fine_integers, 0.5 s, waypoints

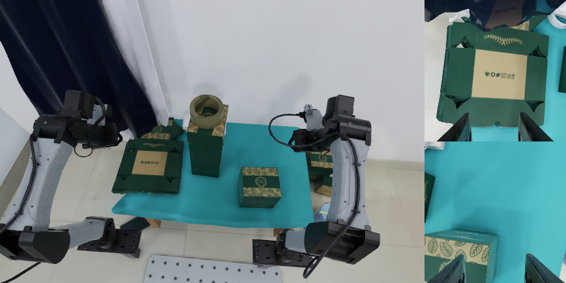R 295 -314 273, 42 21 -88, 17 -97 -15, 44. L 267 287 268, 47 -12 -87, 12 -97 20, 34. Camera -131 -46 909, 54 2 -84, 7 -100 2
29544,-31366,27337,-28696,-1996,-6570,4388,26731,28666,26847,28824,2444,7073,3430

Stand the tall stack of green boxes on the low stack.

35029,-20157,20173,-23058,-6757,-4499,4369,25038,15893,18182,23205,10831,4991,3367
